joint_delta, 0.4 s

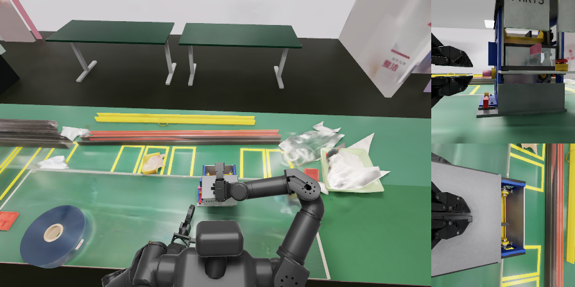R joints -119 -31 111 -127 -163 -7 -71, 430 -11 309, 50 3 -87, 7 -100 0, 12. L joints 16 44 -49 -118 -61 43 25, 385 154 117, 98 -21 -2, -2 0 -100, 18. Camera -105 0 1324, 64 2 -77, 4 -100 1

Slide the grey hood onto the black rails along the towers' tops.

R501505502526500517508488 L500500500500500500500501
